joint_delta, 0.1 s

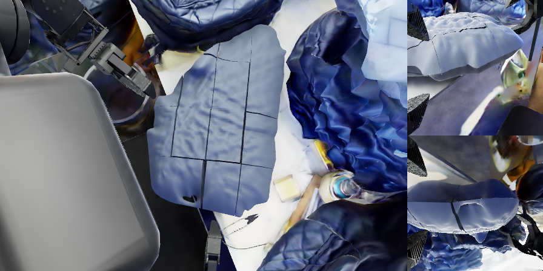R joints -9 -59 85 -94 64 7 -40, 187 -97 94, 45 85 -26, 13 22 97, 80. L joints 49 65 -12 -103 -75 -15 27, 163 235 93, 44 -72 -53, -28 45 -85, 80. Camera 179 -51 1001, 7 16 -98, 92 -38 0

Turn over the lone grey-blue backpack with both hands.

R500502500497504507509501 L493495497502495500499501
